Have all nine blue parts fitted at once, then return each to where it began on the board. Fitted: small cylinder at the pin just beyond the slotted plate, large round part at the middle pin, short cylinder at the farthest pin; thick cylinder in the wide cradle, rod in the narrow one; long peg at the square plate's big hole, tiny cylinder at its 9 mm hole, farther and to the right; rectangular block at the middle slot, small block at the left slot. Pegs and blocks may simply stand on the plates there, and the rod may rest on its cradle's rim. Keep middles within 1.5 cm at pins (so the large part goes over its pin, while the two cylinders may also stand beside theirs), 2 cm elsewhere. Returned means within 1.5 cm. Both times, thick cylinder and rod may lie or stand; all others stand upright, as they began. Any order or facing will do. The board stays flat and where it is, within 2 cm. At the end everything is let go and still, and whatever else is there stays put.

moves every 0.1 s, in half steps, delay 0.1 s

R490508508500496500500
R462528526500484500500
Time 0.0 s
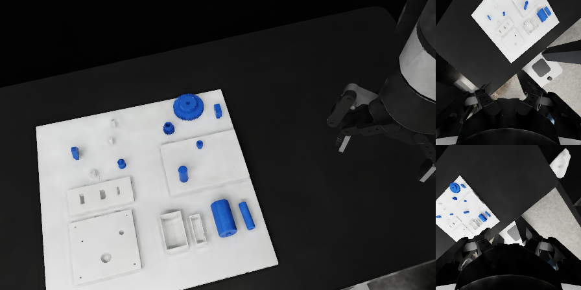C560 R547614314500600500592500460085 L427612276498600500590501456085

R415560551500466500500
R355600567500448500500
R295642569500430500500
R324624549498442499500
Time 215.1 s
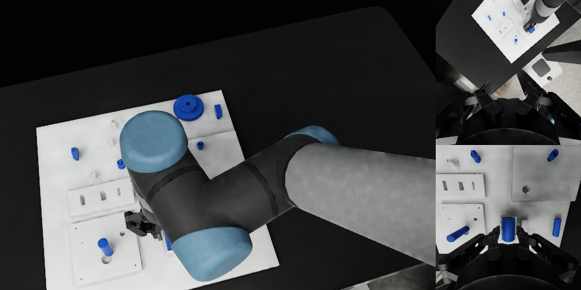C560 R481682316500600500597500526041 L427612276498600500590501456085

hold
hold
R500498500500500500460
R500498500500500500460
R500498500500500500460
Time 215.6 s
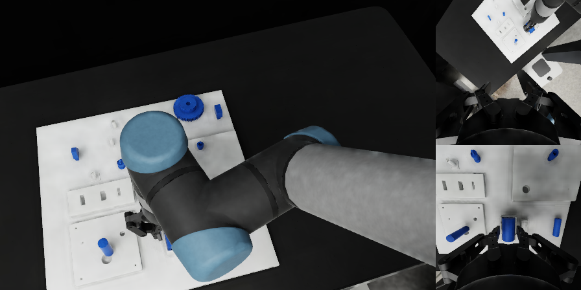C560 R481682316500600500597500526041 L427612276498600500590501456085

hold
R500496500500500500467
R499496502500500500469
R499498502500500500469
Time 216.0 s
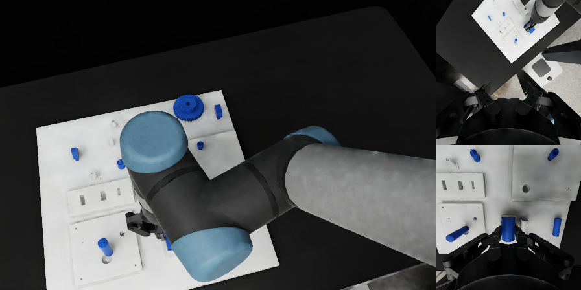C560 R481682316500600499597500526031 L427612276498600500590501456085

R499498502502500501469
hold
hold
hold
hold
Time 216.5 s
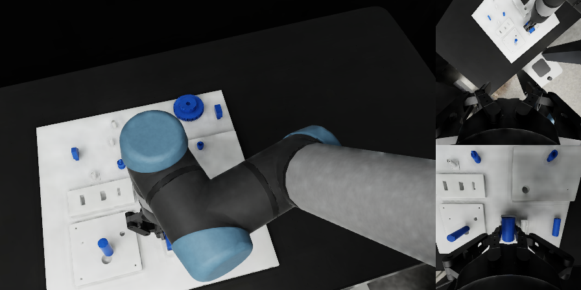C560 R481682316500600500597500526031 L427612276498600500590501456085

R500488500
R500476500
R500466500
R500458500
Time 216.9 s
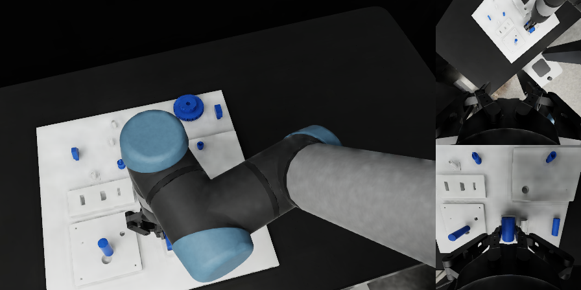C560 R481680316500600500597500526031 L427612276498600500590501456085

R500454500
R500452500
R500450500
R500452500
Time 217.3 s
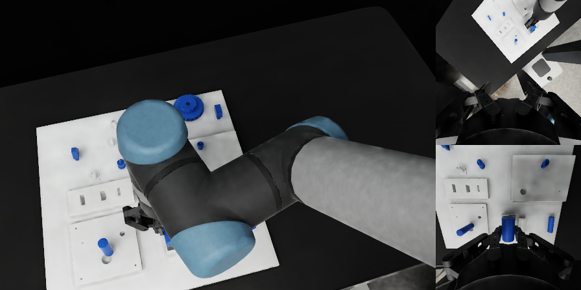C560 R481675316499600500597500526031 L427612276498600500590501456085

R500464500
R500476500
R500486500
R500492500
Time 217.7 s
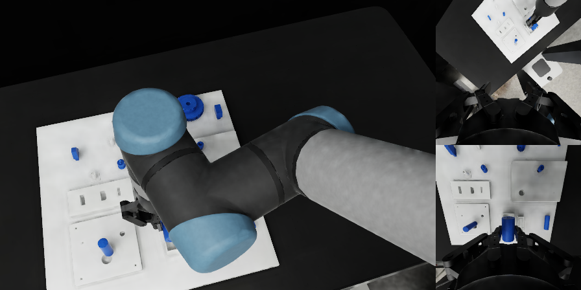C560 R481671316499600500597500526031 L427612276498600500590501456085

hold
hold
hold
hold
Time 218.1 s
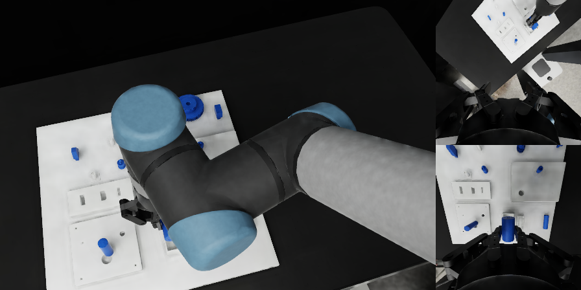C560 R481669316500600500597500526031 L427612276498600500590501456085

hold
R528516511
R588544529
R646570541
R662576539500498500490
R632560530
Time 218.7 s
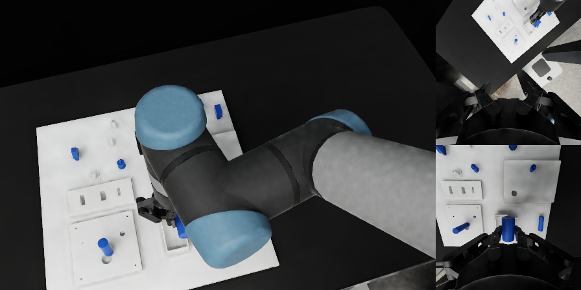C560 R489674319500600500597500526031 L427612276498600500590501456085

R589540517
R549522507
R527512504
R513506501
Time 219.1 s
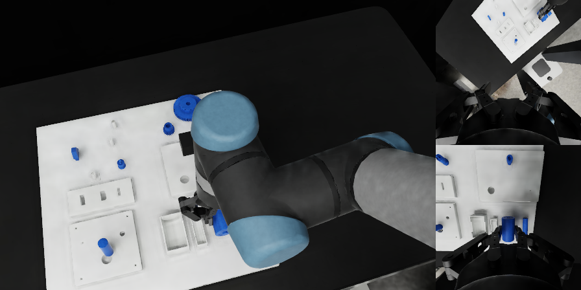C560 R501679322500600500596500527031 L427612276498600500590501456085

R506502501
hold
hold
hold
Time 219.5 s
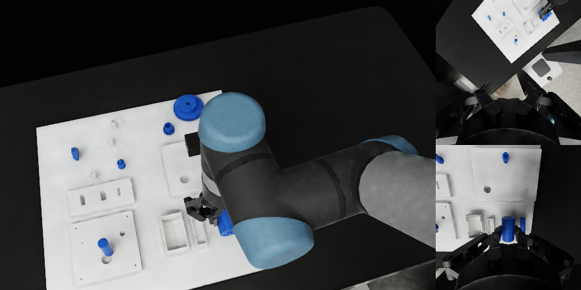C560 R503680322500600500596500527031 L427612276498600500590501456085

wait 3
R498506499
R498512499
R499514497
R501514498
R501514498
R502512496
R502510496
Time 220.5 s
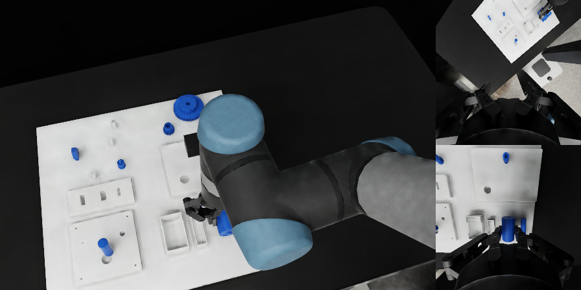C560 R503681322499600501596500527031 L427612276498600500590501456085

R502508496498500499514
R502508496498500499510
R502506496498500499510
R501506498498500499510
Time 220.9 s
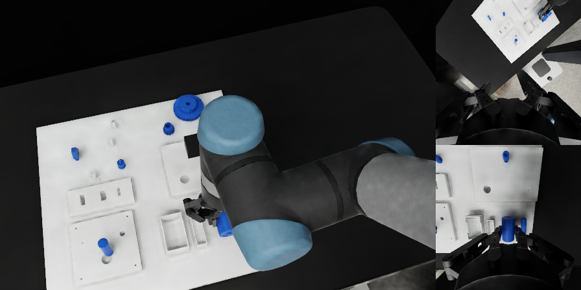C560 R503681322500600500596500527031 L427612276498600500590501456085

R501504498498500499510
hold
hold
hold
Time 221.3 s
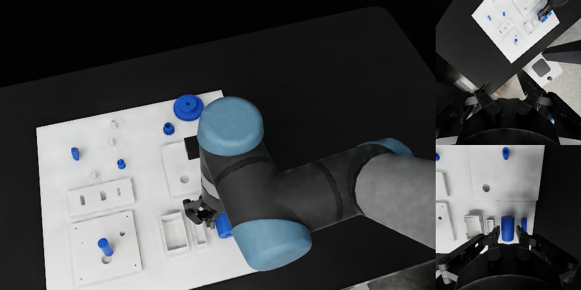C560 R503682322500600499596500527041 L427612276498600500590501456085

hold
R499496502
R499496502
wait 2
R499486502
R499474502
R499464502
R500458500
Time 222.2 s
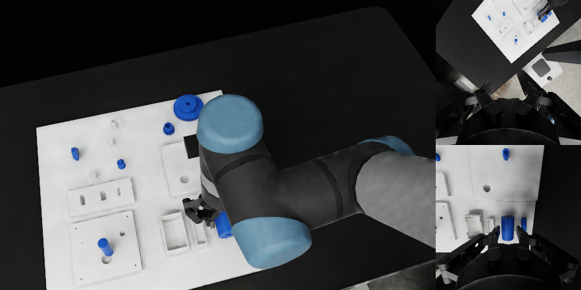C560 R503681322500600499596500527041 L427612276498600500590501456085

R500466500
R500476500
R500486500
R500492500
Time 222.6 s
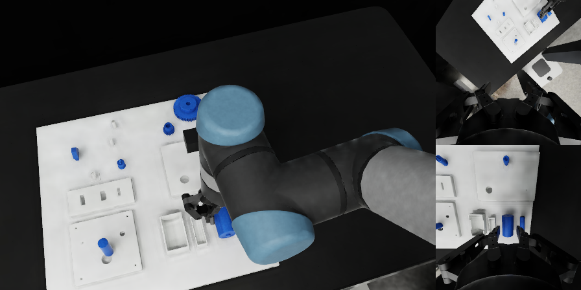C560 R503677322500600499596500527041 L427612276498600500590501456085

R500496500
hold
hold
hold
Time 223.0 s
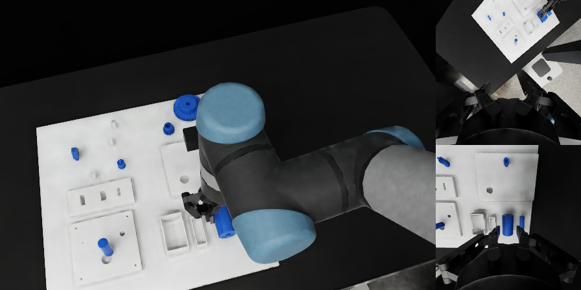C560 R503676322500600499596500527041 L427612276498600500590501456085

hold
R480498500
R425490496
R351478484
R276466461500502500500
R304472463
R274468436
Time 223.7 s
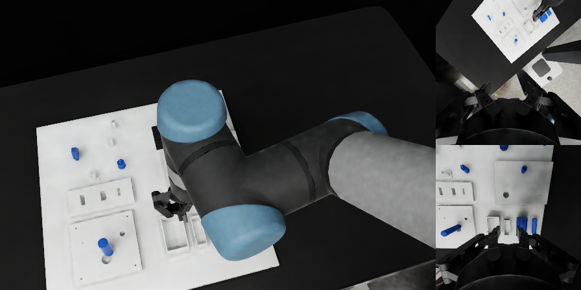C560 R488673321500600500596500527041 L427612276498600500590501456085

R278470418
R305476417
R357484432
R412492453
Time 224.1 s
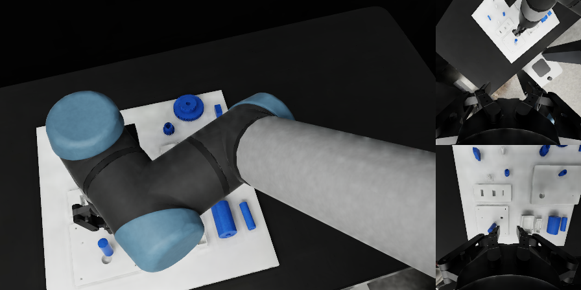C560 R462669313499600500597500526041 L427612276498600500590501456085

R453498472
R478502486
R492504494
R502504501
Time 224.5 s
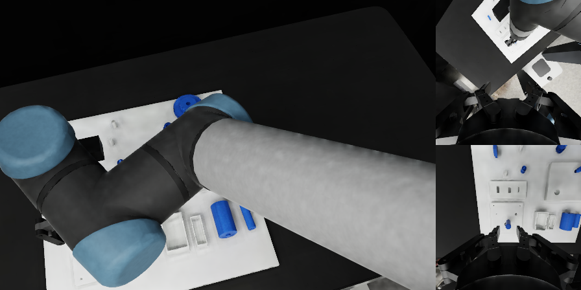C560 R453668308500600500597500526041 L427612276498600500590501456085

R507504503
R508502506
R508502506
R506502505
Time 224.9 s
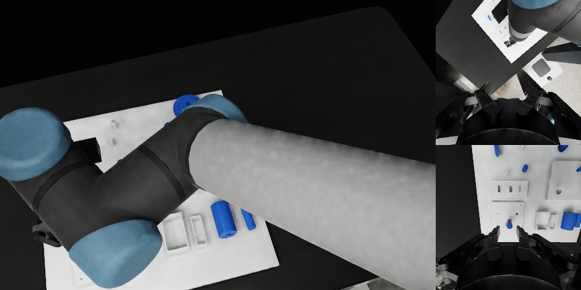C560 R453668308500600500597500526041 L427612276498600500590501456085

R505500503
R504500502
hold
hold
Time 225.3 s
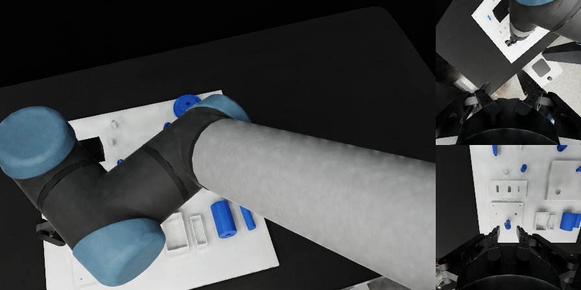C560 R454669308500600499597500526041 L427612276498600500590501456085

R498496499
R497496501
R498496499
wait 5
R498520499
R497554501
R498574499
R500568500
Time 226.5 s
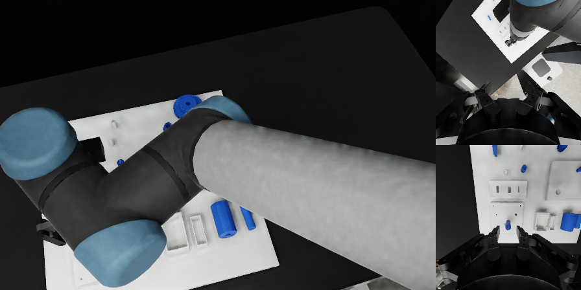C560 R454670308500600500597500526041 L427612276498600500590501456085

R501552498
R502534496
R502522496
R502516496
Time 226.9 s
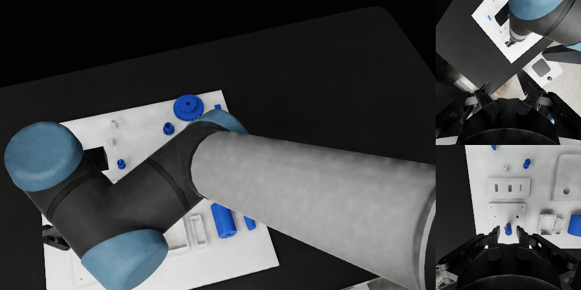C560 R453676309499600500597501526041 L427612276498600500590501456085

R503510497
R503506499
hold
hold
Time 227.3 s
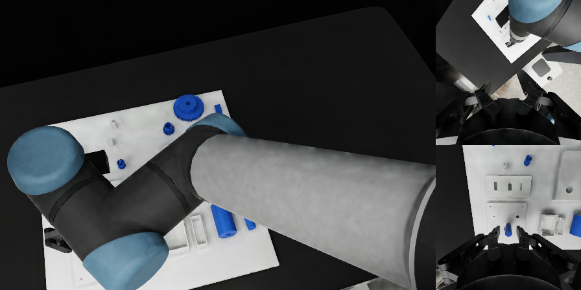C560 R454678308500600500597500526041 L427612276498600500590501456085

hold
hold
R500498500500500500460
R500498500500500500460
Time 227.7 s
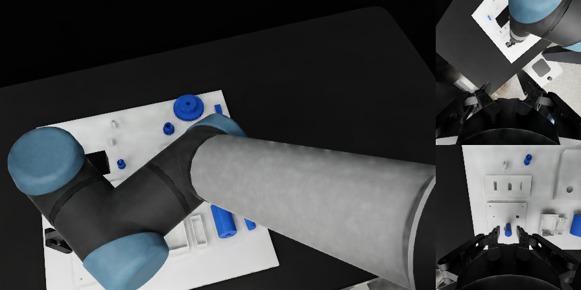C560 R454678308500600500597500526041 L427612276498600500590501456085

R500498500500500500460
hold
R499496502500500500467
R499496502500500500482
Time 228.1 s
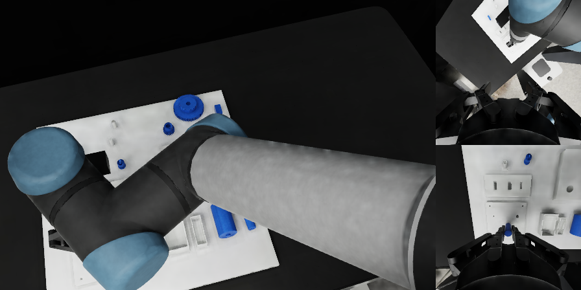C560 R454678308500600499597500526016 L427612276498600500590501456085

R499498502500500500485
R499498502502500501485
R499498502502502501485
hold
hold
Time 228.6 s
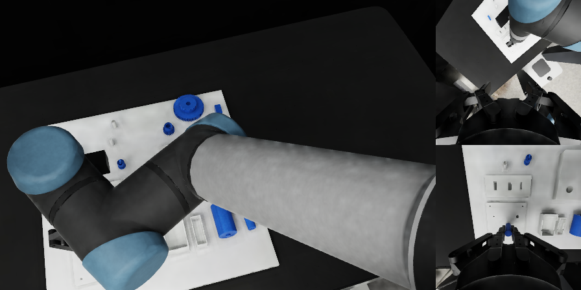C560 R454678308500600500597500526015 L427612276498600500590501456085

hold
hold
R501488498
R501476498
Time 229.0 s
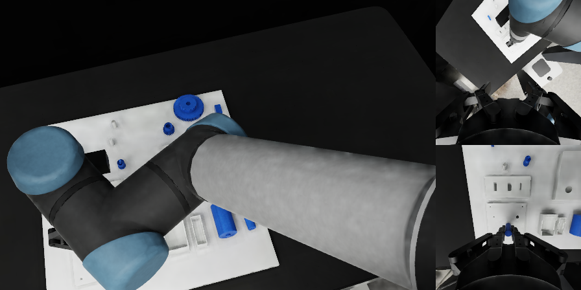C560 R454678308500600500597500525015 L427612276498600500590501456085

R501466498
R500458500
R500464500
R497474501
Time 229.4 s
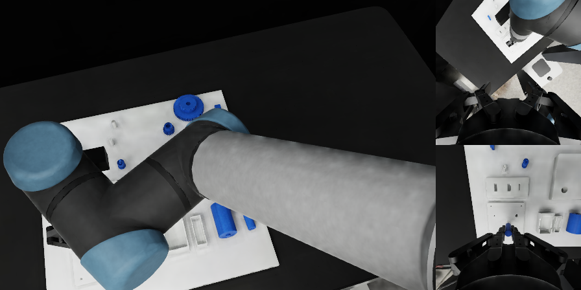C560 R454674308500600500597500525015 L427612276498600500590501456085

R497484501
R497490501
R497494501
hold
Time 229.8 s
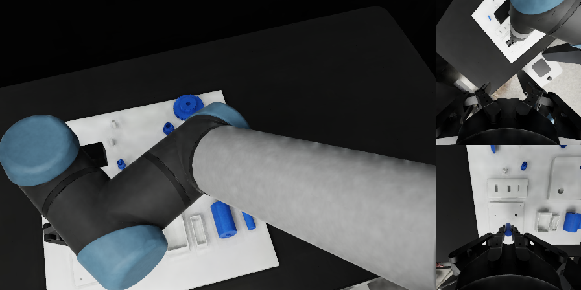C560 R454672308500600500597500525015 L427612276498600500590501456085

hold
hold
hold
hold
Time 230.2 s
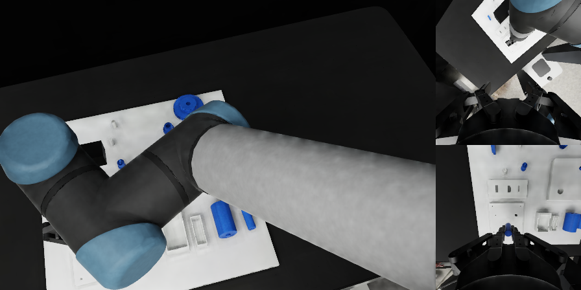C560 R454671308500600500597500525015 L427612276498600500590501456085

hold
R516504523497498497490
R554510578489498491490
R611516648479500484490
R666522699469500481490
R648520671472500485490
R665520668471500487490
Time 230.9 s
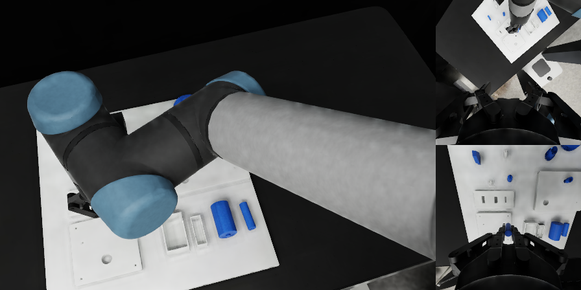C560 R463672323505600493597497526015 L427612276498600500590501456085

R643518634474502490490
R606514595481502493490
R572512559486502496490
R542510533492500498490
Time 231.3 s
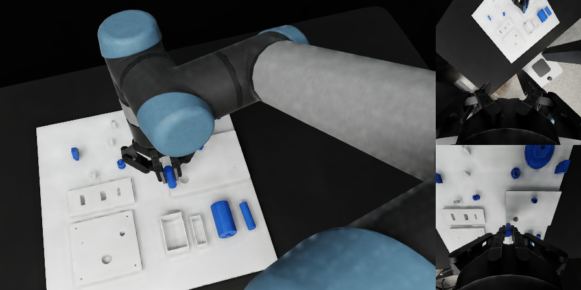C560 R480674339509598483596495526015 L427612276498600500590501456085

R524508515
R514508508
R509508504
R505506503
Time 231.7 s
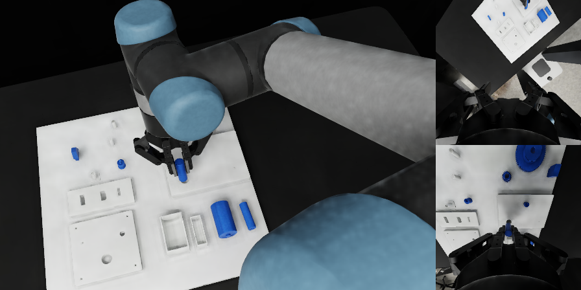C560 R483674342510598481596495526015 L427612276498600500590501456085

R502504501
hold
hold
hold
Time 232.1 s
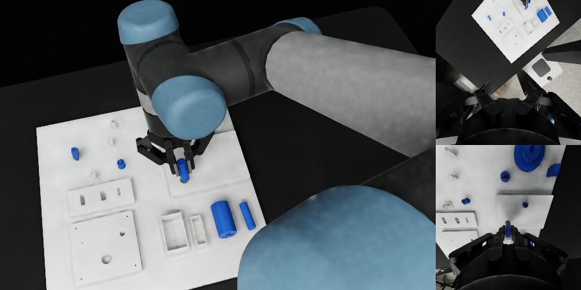C560 R484675343510598480596495526015 L427612276498600500590501456085

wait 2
R498504499
R498508499
R500510500
R500510500
R501512498
R499512497
R499512497
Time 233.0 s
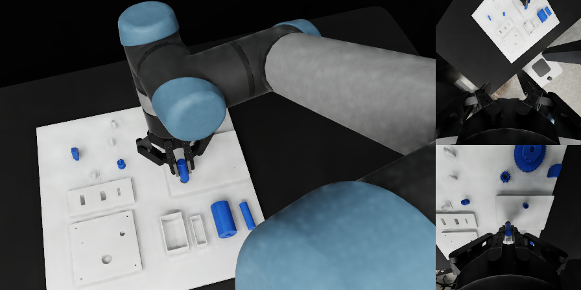C560 R484676343510598481596495526015 L427612276498600500590501456085

R498512499
R498510499
R498508499
R497506501502500501490
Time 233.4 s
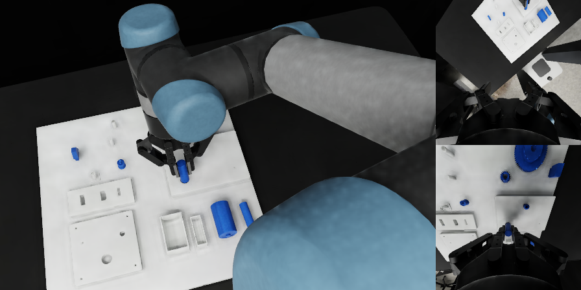C560 R484677343510598481596495526015 L427612276498600500590501456085

R497506501504500502490
R498506499511500505490
R501506498515500507490
R501504498518500508490
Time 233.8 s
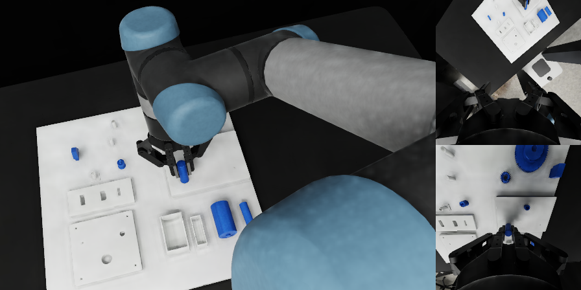C560 R484678343509598482596496526015 L427612276498600500590501456085

R501500498519500511490
R501498498519500511490
R501496498519500511490
R501496498517500510490
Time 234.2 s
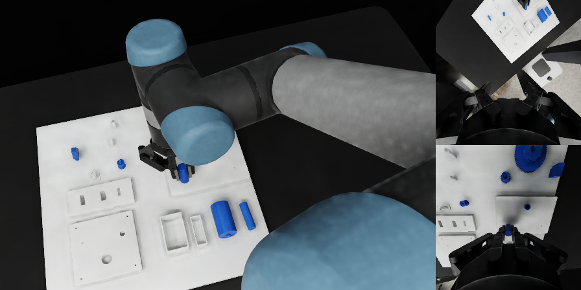C560 R484679342506599489597497526015 L427612276498600500590501456085

R501496498518500508490
R501496498515500507490
R500496500511500505490
R502494501507500503490
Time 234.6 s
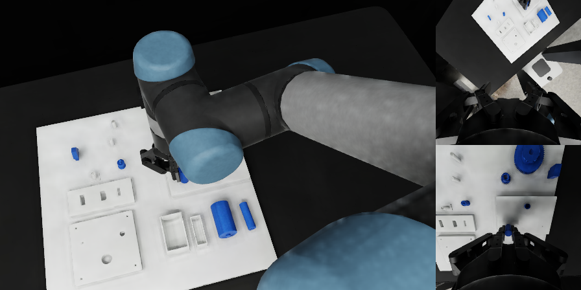C560 R484680342502600495597499526015 L427612276498600500590501456085

R501494503
R499492502
R499492502
R499492502
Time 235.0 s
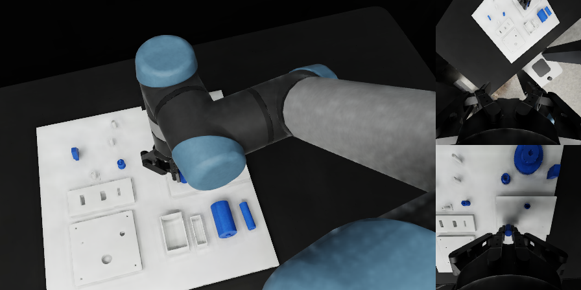C560 R484680342502600497597499526015 L427612276498600500590501456085

R499494502
R499496502
hold
hold
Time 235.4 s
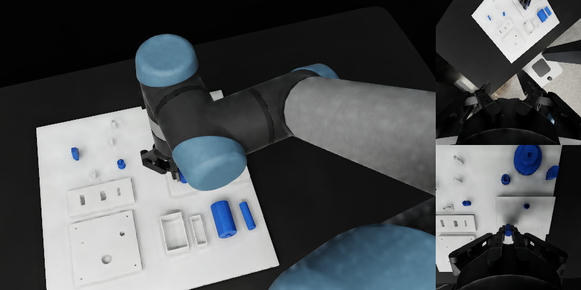C560 R484679342501600498597499526015 L427612276498600500590501456085

R500502500
R500506500502500501490
R500508500504500502490
R501510498
R500510500
R500508500
